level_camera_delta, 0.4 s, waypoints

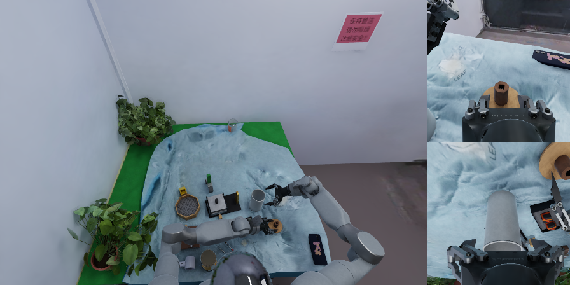R 286 1198 619, -68 72 15, -21 1 -98, 102. L 342 1298 482, 78 58 25, 30 0 -95, 54. Camera 1345, -2 75 67, 100 2 0

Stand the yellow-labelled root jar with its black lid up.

R500500500500500500499 L405461465500510501501
